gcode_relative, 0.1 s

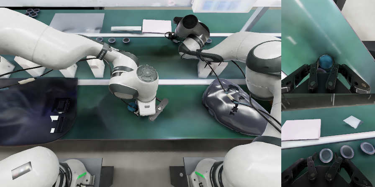R 876 -275 22, 60 -9 -80, -15 -99 0, 72. L 312 -20 12, -1 0 -100, -77 64 0, 53. Camera 62 3 704, 46 -1 -89, -1 -100 0

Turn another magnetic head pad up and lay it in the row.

T1 G91 G1 X-3.1 Y1.3 Z7.8 A-0.3 B0.2 C3.2 S84.0
T2 G91 G1 X0.1 Y-0.1 Z10.4 A0.0 B0.0 C0.0 S13.1
